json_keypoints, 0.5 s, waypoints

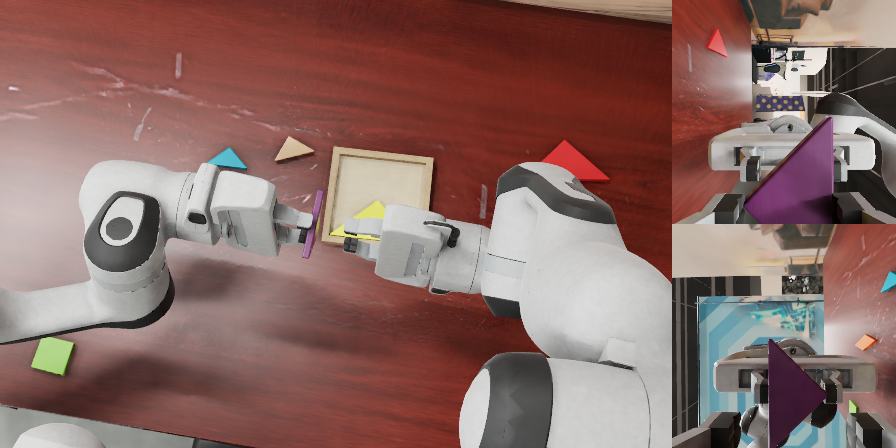R 430 -19 213, 0 100 0, 0 0 -100, 60. L 429 43 208, -1 -100 -1, 0 -1 100, 47. Camera 91 -64 1226, 33 6 -94, 19 -98 0
{"right": {"points": [429.4, -139.4, 212.9, 429.7, -19.5, 253.2, 429.5, -19.3, 172.9]}, "left": {"points": [430.5, 163.4, 209.2, 429.3, 43.1, 241.2, 429.0, 43.8, 174.4]}}

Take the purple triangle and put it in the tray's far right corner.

{"right": {"points": [432.0, -138.9, 210.5, 432.3, -19.1, 251.5, 432.0, -18.6, 170.9]}, "left": {"points": [429.9, 163.5, 209.5, 429.1, 43.4, 239.7, 428.8, 43.5, 178.8]}}
